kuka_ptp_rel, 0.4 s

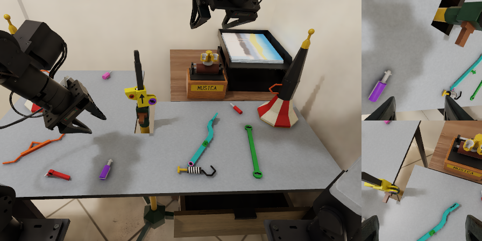R joints 36 89 102 -64 2 15, 322 -85 317, 54 35 -77, 39 -91 -13, 78. L joints -17 63 43 -45 21 -53, 218 180 117, 27 -46 -85, 44 -73 53, 45. Camera -166 -14 465, 75 -2 -66, -1 -100 3

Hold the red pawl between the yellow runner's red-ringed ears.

R: GRIP(79.4)
L: PTP_REL {A1 -0.15, A2 -0.53, A3 1.63, A4 -8.23, A5 -5.54, A6 -12.43}
L: GRIP(43.5)
